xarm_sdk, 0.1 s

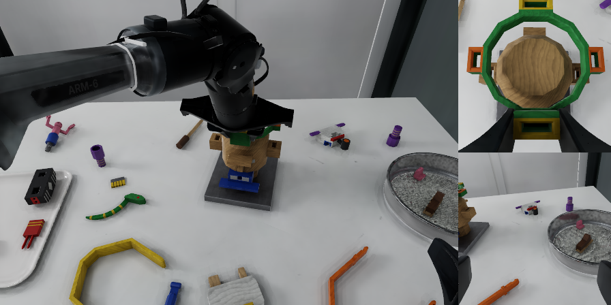R 176 -293 172, 97 1 -25, -3 -99 -13, 100. L 421 -38 159, 49 -12 -86, -22 -98 1, 34. Camera -2 -21 470, 76 1 -65, 0 -100 -1
right.set_servo_cartesian([176.3, -292.5, 172.2, -152.2, -73.5, -28.4])
right.set_gripper_position(850)
left.set_servo_cartesian([420.8, -38.5, 159.3, 179.5, -30.2, -12.3])
left.set_gripper_position(289)

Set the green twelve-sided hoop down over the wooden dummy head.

right.set_servo_cartesian([176.3, -292.5, 172.3, -152.2, -73.5, -28.4])
left.set_servo_cartesian([419.7, -37.3, 157.2, 179.7, -30.0, -12.5])
left.set_gripper_position(0)
